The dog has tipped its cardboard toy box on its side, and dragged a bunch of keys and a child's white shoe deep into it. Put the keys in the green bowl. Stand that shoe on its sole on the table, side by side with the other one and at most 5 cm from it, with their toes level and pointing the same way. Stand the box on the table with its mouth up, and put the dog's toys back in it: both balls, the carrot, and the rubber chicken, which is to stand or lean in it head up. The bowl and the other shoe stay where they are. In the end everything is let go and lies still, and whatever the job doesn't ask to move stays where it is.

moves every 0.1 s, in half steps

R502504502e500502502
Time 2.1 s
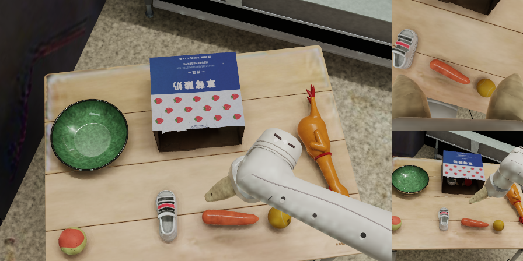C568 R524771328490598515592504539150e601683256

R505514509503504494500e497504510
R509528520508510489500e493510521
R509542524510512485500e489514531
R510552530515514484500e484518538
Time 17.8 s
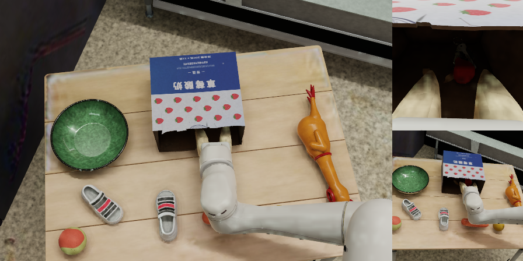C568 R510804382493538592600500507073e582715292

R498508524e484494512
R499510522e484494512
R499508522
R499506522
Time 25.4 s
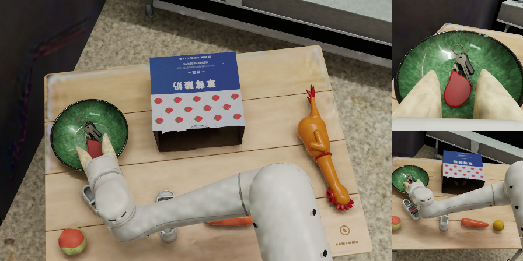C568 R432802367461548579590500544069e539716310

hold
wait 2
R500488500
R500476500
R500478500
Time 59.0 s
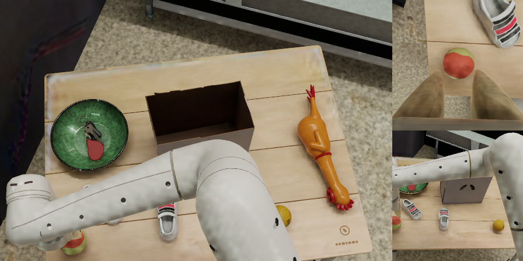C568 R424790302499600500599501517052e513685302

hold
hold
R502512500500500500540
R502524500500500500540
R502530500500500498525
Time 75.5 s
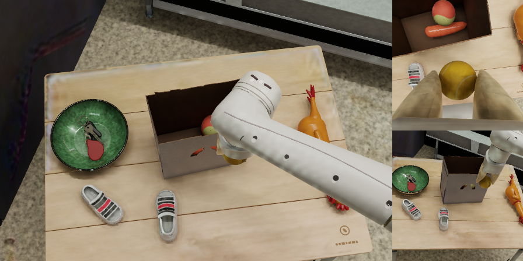C568 R517753344499599511600501500064e580664267

R433420518507500505500e465474505
R486488502
hold
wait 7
R482500528500506502500e482508524
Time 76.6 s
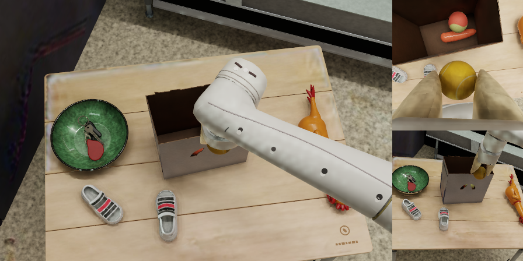C568 R512747347498599513600503499064e574662270

R436498585501518504500e440528576
R394498621501524504500e398542610
R398502598500518502500e403538592
R447504542500506500500e449518543
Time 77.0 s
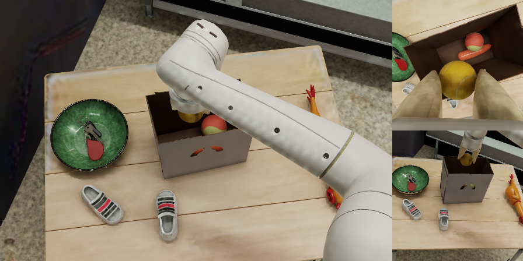C568 R496747365497599513599504485064e560668285

R486500512
R502498502
hold
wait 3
R498528510e500514510
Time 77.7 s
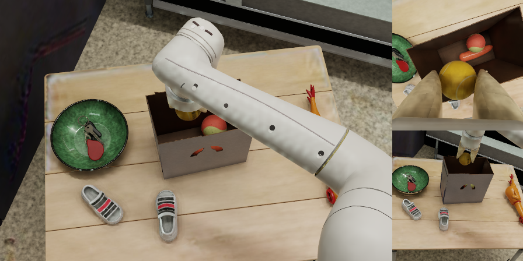C568 R495748366498599513599504485064e559670287

R498606528500502500500e499552536
R496696538e497598562
R496744526e498624568
R497730508e499620557
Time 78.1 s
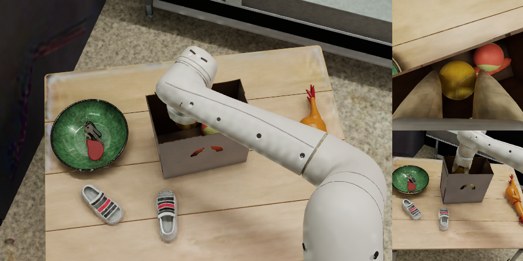C568 R494785373498599514599505484064e558686297

R499660496e501586535
R501568492e504536513
R501516496
hold
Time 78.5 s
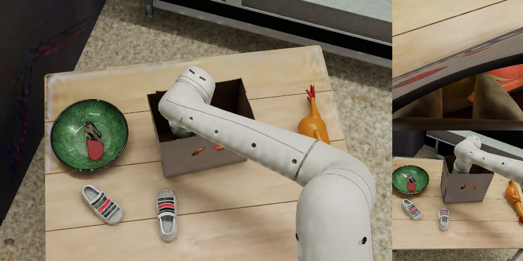C568 R494799373498599513599504484064e558695300

hold
hold
R500500500500498502529
R500500500500498502529
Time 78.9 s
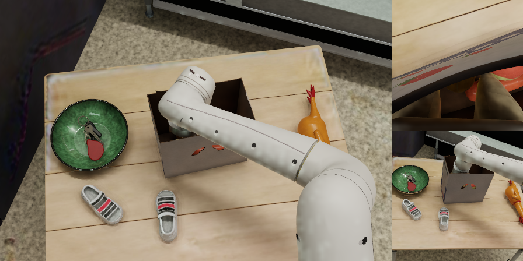C568 R494799373497599513599505485081e558695300

R502500498500500500518
R504502501
hold
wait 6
R503472496e503482492
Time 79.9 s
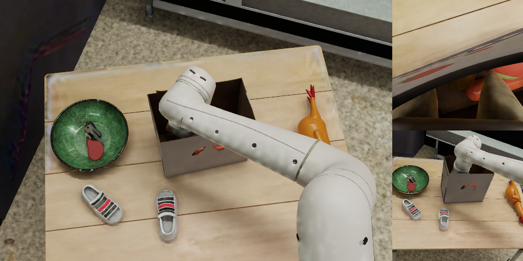C568 R494798372497599513599505485091e558693299

R504400488e508438473
R504316476e512392447
R501276464e513370427
R501294454e511382425
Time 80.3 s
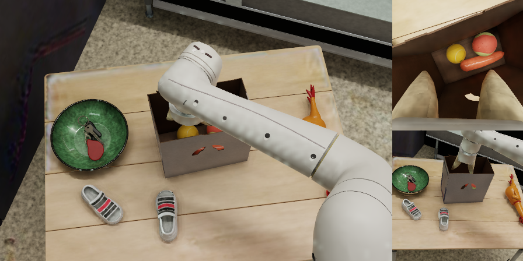C568 R496765366497599512599504484091e560677291

R500360462e509420443
R499438482e504466472
R497486493
R495498495
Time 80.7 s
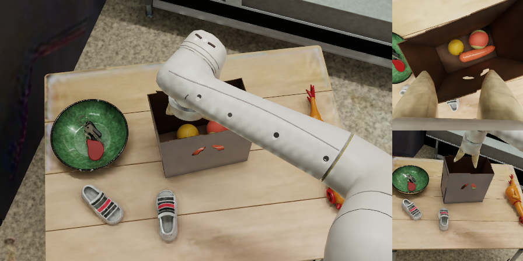C568 R497752363498599513599505484091e561668285

R494498497
R494496497
R494496497
R496498497
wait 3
R496500499500504500500e498500500
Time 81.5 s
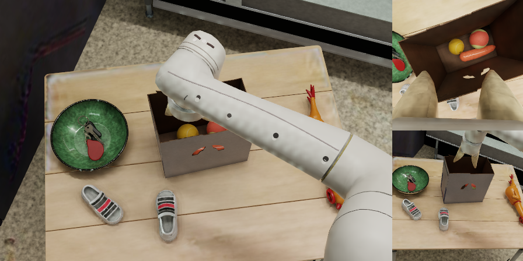C568 R496752363497599513599505484091e561668285

R489500494500512500500e494498501
R478498486500520500500e490498502
R471496479500528498500e483496504
R465496476500532498500e479496505
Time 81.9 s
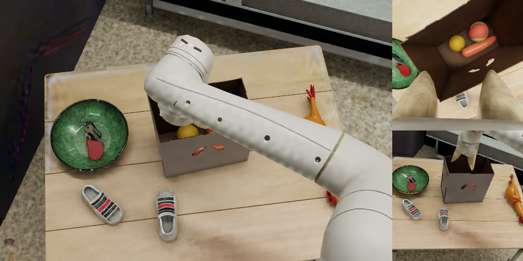C568 R492752359500599513594504466091e559667285

R463496476500534498500e479496507
R465496476502534498500e479496505
R469496479502530498500e481496503
R474496482502522500500e485496504
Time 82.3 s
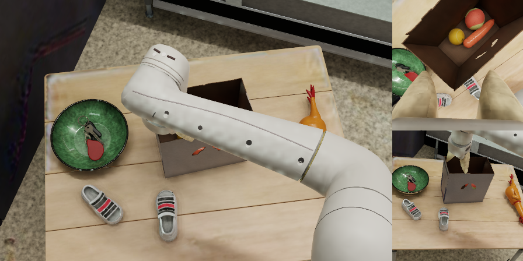C568 R486751355504599514583504445091e555667286

R483498489502512500500e491498503
R494500497e496498501
hold
hold
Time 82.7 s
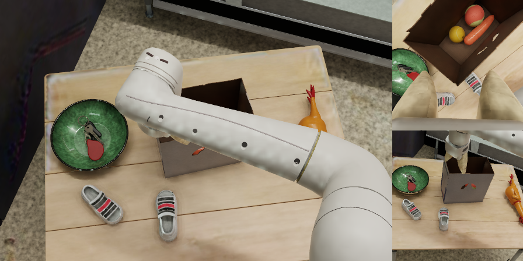C568 R484751354505599514582504442091e554666286

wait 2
R498502500e498500502
R494504499500506500500e495502503
R490508498500510502500e493504507
R486514498500514502500e493508509
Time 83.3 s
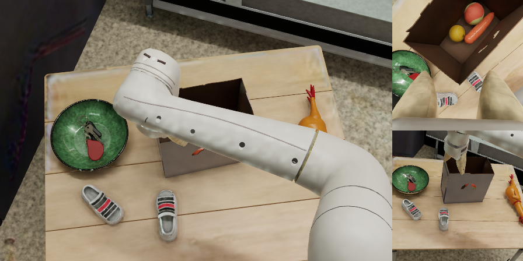C568 R483752354505599514578505438091e553667287

R483520495500518502500e490512513
R475524492499522504500e488514514
R469526489499524504500e483514516
R465530489499526504500e481516517
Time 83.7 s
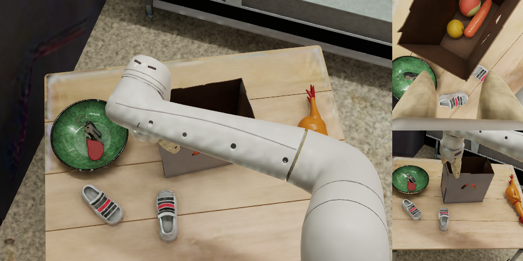C568 R478756352505599513565507424091e551669289

R462534486499530506500e479518519
R460536484497534506500e479520519
R460536484497534506500e477522521
R456538481499536506500e475522520
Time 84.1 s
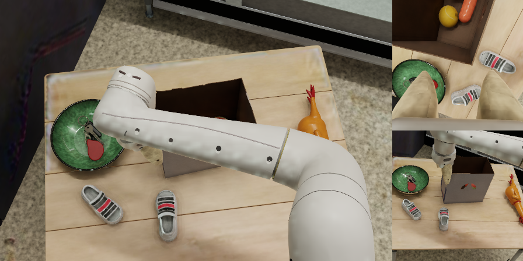C568 R471763349504599511542509410091e547673293

R455540479499538506500e475522520
R453542475497538506500e470524522
R453542475497540504500e470526522
R454542473497540504500e471526520
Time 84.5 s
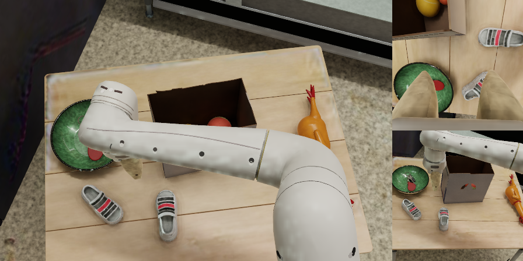C568 R462771345504600509512509401091e542677297

R454542471495540505500e471526520
R456540471495540505500e473524518
R456540469497540504500e473524516
R456538467497538504500e471524516
